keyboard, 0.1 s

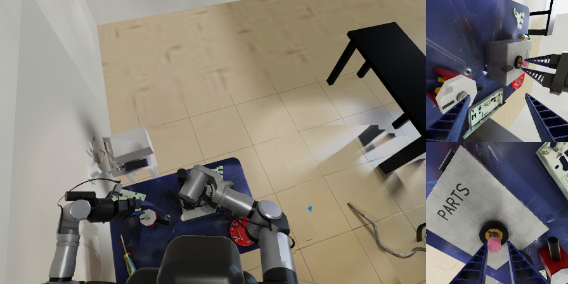R -70 1155 300, -1 100 0, -52 -1 -86, 29. L -262 1115 261, 74 63 23, 60 -78 19, 83. Camera 1272, 1 89 46, 100 -1 0

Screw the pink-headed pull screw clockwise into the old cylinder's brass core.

R> f1 q11
